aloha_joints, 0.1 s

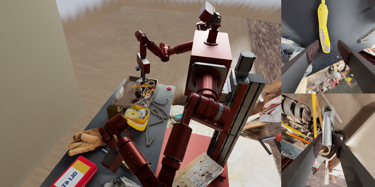R joints 156 -94 -115 -76 30 136 3, 388 -185 74, 0 -1 -100, 54 -84 1, 25. L joints -108 -28 115 -121 -82 96 -25, 287 461 44, -15 -27 -95, -26 -92 30, 45. Camera 86 934 865, 21 -75 -63, -96 -27 -1
[-1.887, -0.487, 2.011, -2.104, -1.440, 1.673, -0.428, 0.48, 2.723, -1.634, -2.001, -1.320, 0.523, 2.369, 0.059, 0.27]

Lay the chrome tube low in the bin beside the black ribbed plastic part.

[-1.887, -0.487, 2.011, -2.104, -1.440, 1.673, -0.428, 0.49, 2.751, -1.634, -1.998, -1.314, 0.552, 2.350, -0.004, 0.14]
